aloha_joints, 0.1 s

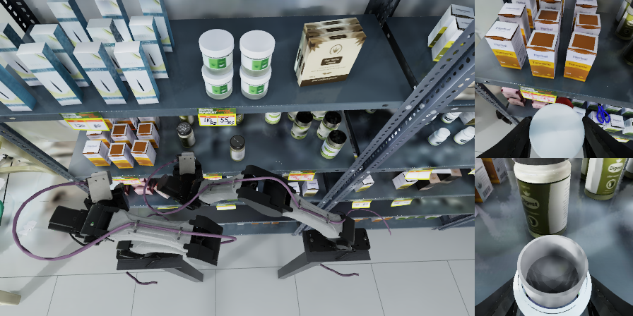R joints 73 148 105 -4 61 45, 307 192 33, 94 6 -35, 5 -100 -2, 46. L joints 79 26 29 -65 53 54, 152 390 169, 84 14 -52, 17 -98 2, 38. Camera -158 25 905, 48 -2 -88, -4 -100 0
[1.386, 0.445, 0.506, -1.128, 0.930, 0.946, 0.43, 1.279, 2.590, 1.830, -0.062, 1.070, 0.780, 0.51]

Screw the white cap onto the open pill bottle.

[1.375, 0.433, 0.530, -1.142, 0.978, 0.949, 0.26, 1.290, 2.631, 1.850, -0.067, 1.079, 0.770, 0.35]
